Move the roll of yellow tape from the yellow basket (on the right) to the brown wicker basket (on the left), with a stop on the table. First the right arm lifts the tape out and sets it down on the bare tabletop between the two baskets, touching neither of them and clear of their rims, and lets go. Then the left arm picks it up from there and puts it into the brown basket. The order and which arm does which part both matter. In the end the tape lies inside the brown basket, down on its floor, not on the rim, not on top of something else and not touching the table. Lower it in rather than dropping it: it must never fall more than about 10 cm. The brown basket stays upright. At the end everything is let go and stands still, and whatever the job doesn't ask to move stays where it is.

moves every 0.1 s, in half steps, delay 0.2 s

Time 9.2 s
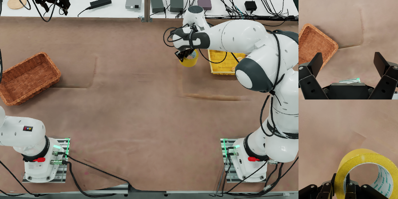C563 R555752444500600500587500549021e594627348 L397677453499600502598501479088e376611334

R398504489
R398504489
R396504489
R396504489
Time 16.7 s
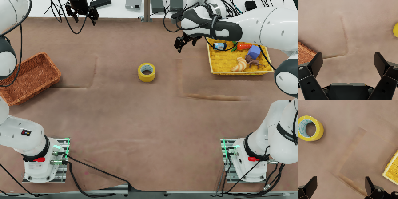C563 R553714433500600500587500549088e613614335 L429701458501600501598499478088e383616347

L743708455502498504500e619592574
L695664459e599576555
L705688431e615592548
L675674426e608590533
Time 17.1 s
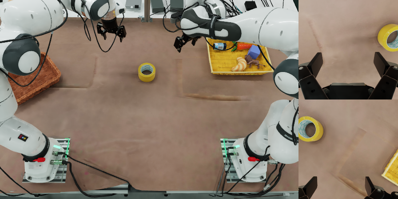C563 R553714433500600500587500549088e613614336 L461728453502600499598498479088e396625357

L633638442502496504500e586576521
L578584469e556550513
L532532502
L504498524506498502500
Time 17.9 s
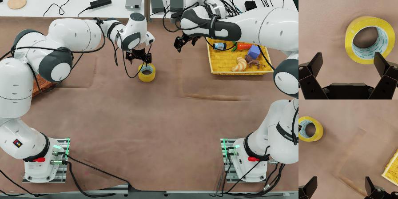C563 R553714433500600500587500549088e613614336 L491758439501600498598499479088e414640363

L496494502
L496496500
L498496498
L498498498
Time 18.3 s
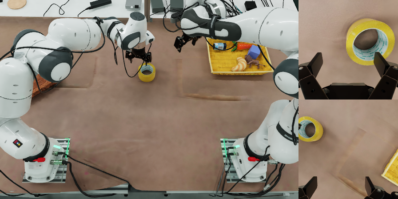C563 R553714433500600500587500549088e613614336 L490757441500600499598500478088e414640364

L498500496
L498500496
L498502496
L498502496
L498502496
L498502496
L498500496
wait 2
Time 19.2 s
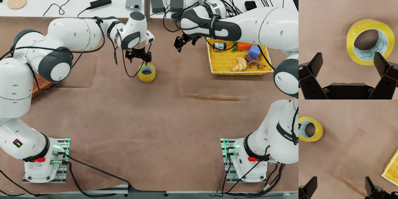C563 R553714433500600500587500549088e613614336 L490757441500600500598500479088e414640363

hold
hold
hold
hold
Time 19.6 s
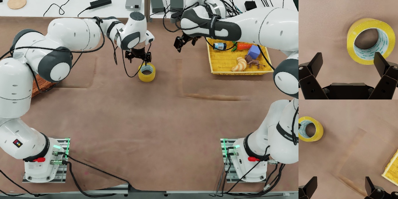C563 R553714433500600500587500549088e613614336 L490757440500600500598500479088e413639363

hold
L500522502500500500480
L500542502500500500480
L500566502500500500481
L504586502
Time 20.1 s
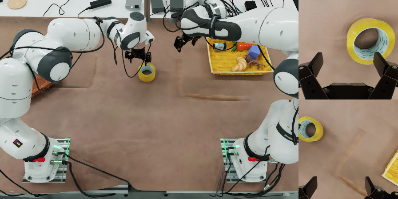C563 R553714433500600500587500549088e613614336 L490757440500600500598500479080e413640363

L506592506
L508590508
L508572510
L508556512
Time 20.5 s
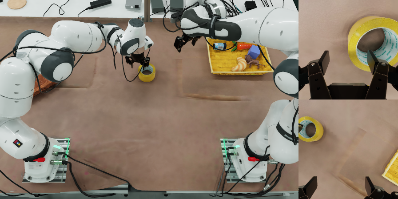C563 R553714433500600500587500549088e613614336 L489767439500600500598500479068e415642365

L510534514
L510520516
L510514516
L510512516
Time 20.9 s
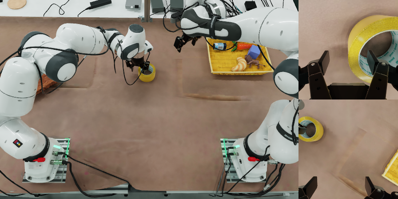C563 R553714433500600500587500549088e613614336 L489774438500600499598499479068e416645367

L510514516502498502460
L510514514502498502460
L508514512500500502460
L506512508500500502460
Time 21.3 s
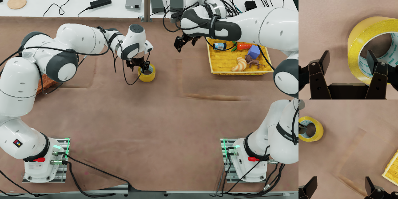C563 R553714433500600500587500549088e613614336 L489774439500600500598499479059e416646367

L502506504500500502464
L498502500500500502474
L494480494500502502479
L490464492500500502479
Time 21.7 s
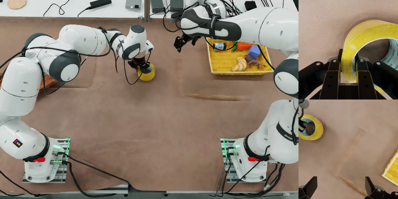C563 R553714433500600500587500549088e613614336 L491776441501600500598499480021e417648368

L466438490498500502479
L440412487
L406390483
L378380474
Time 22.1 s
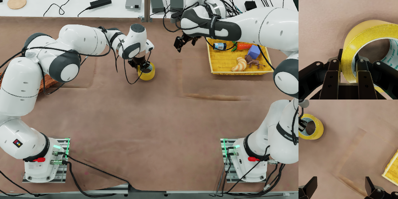C563 R553714433500600500587500549088e613614336 L490774442501600501598500480021e416647368

L392404467
L393414459496506500490
L397420453496506500490
L411434453494506500490
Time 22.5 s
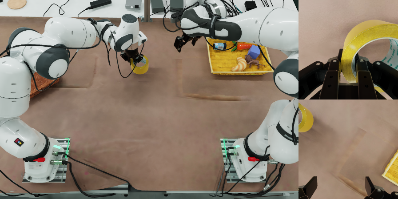C563 R553714433500600500587500549088e613614336 L479761445500600502598501482021e410638365

L423442455494506498490
L447456457494506498490
L465470460494504496490
L479478462494504496490
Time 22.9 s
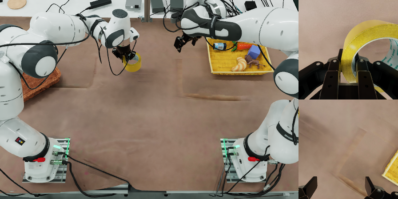C563 R553714433500600500587500549088e613614336 L469754444498600502598502481021e404631360

L484482464494504496490
L486482466494504496490
L486482468496504496490
L486482470496504496490
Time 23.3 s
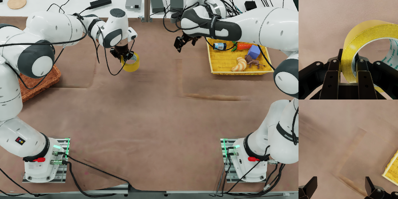C563 R553714433500600500587500549088e613614336 L467753443498600502598502481021e402629359

L486484476
L490490484
L494498494
hold
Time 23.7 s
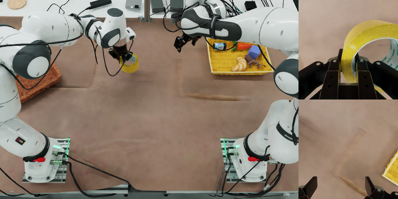C563 R553714433500600500587500549088e613614336 L465751439500600500598500479021e401626357

L506506504
L508506506
L508506506
L508506508
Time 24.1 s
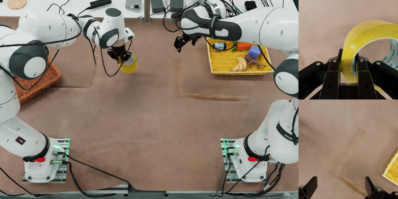C563 R553714433500600500587500549088e613614336 L464750438500600500598500479021e400625356

L506506508
L506506508
L506506508
L506506508
L506504506
L504502506
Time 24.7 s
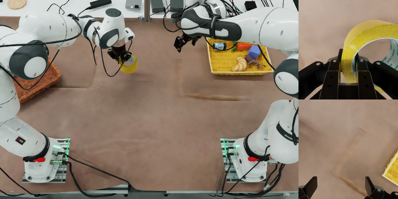C563 R553714433500600500587500549088e613614336 L464750438500600500598500479021e400625356

L504498504
L502498502
hold
hold
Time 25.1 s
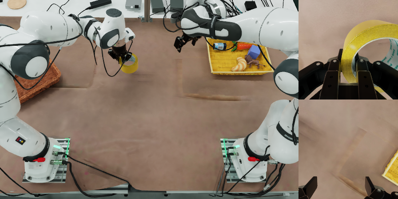C563 R553714433500600500587500549088e613614336 L465751439500600500598500479021e400626356

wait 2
L476500496
L454500493500496502490
L426500489500494502490
L402498483500494502490
L388492478500494500490
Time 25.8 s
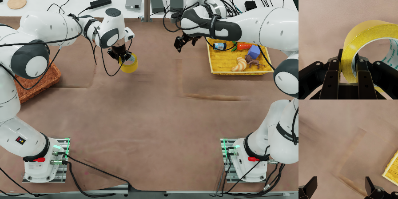C563 R553714433500600500587500549088e613614336 L463751439500600500598500480021e400626357

L384486474502494498490
L384482470502494498490
L384480466504494498490
L386482464504494500490
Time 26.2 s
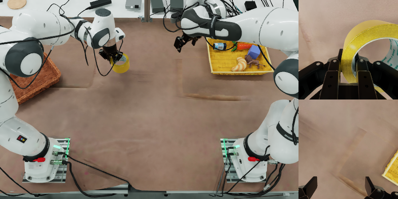C563 R553714433500600500587500549088e613614336 L450753440500600498599500484021e395623356

L388484464504494500490
L390484465504494498490
L392486467504494498490
L392486467504494498490
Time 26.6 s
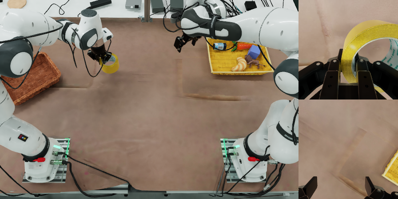C563 R553714433500600500587500549088e613614336 L435752438499600498599501488021e390619351

L392486467502494498490
L394484467502494498490
L394484467504494498490
L396484467504494498490
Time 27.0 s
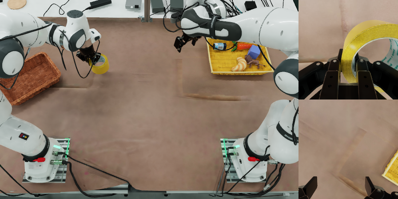C563 R553714433500600500587500549088e613614336 L420753437499600498600501492021e385617348

L396486467504494498490
L398486465504494498490
L398486467504494498490
L400486467504494498490
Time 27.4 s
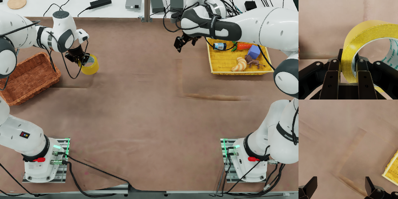C563 R553714433500600500587500549088e613614336 L404752435499600498600501496021e381615345

L400484467504494498490
L402484467504494498490
L402486467504494498490
L402486467504496498490
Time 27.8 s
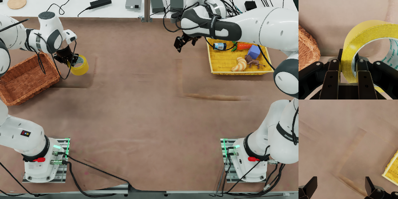C563 R553714433500600500587500549088e613614336 L389752434499600498600501501021e377613342

L404486467504496498490
L404486469504496498490
L406486469504494498490
L406488469506494498490
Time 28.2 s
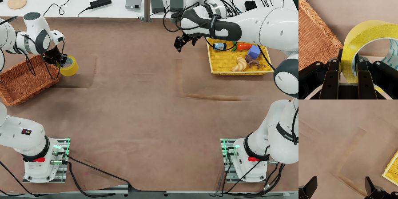C563 R553714433500600500587500549088e613614336 L374752432499600498600501504021e374612340

L406488469506494498490
L408488469504496498490
L410488469504496498490
L410486469504496498490
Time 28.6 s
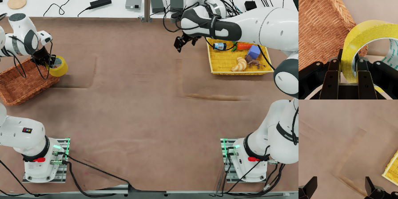C563 R553714433500600500587500549088e613614336 L359752430499600498600501509021e371612339

L412488471504494498490
L412490473504494498490
L412492475504494498490
L412500479504494498490
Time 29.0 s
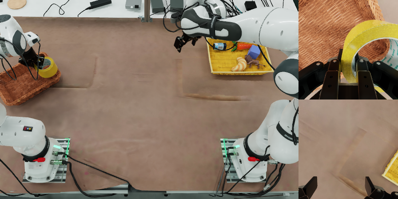C563 R553714433500600500587500549088e613614336 L344752428499600498599501512021e368612339

L412508483504494500490
L414522487
L416538491
L424558495
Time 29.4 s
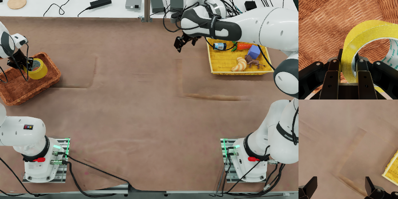C563 R553714433500600500587500549088e613614336 L331752425500600499599500516021e365612339

L432574497
L450580499
L466582500
L482568502
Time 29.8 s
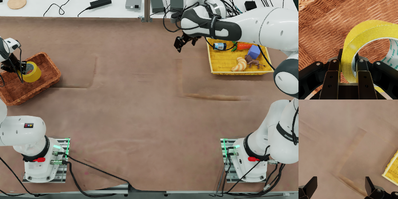C563 R553714433500600500587500549088e613614336 L320759423501600500599499517021e363615345

L492554504
L496536504
L496524504
L494516502
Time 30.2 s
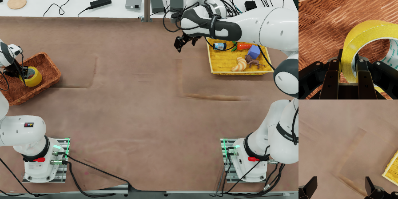C563 R553714433500600500587500549088e613614336 L318770423500600499599500517021e362619354

L494510500
L494506500
L496504500
L496502500
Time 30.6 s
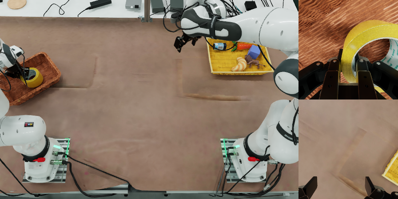C563 R553714433500600500587500549088e613614336 L317772423500600499599500517021e361621357

L498502500
L496502500502502500523
L496504498502502500523
L496486498502502500523
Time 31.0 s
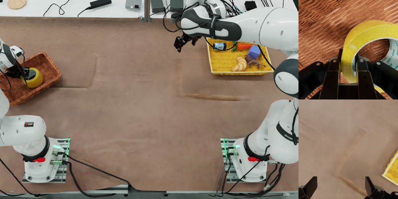C563 R553714433500600500587500549088e613614336 L317773423500600499599500517021e361621357

L498468498502500500515
L502428494
L506388488
L514356468498500500540
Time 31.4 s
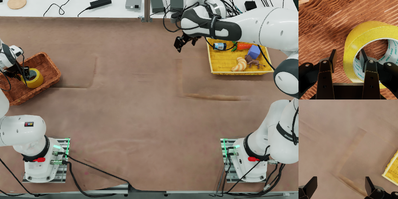C563 R553714433500600500587500549088e613614336 L316772425500600500599500516044e361620356

L527338450498498498540
L537350440498498498540
L543370431498498498531
L541408433498496500518
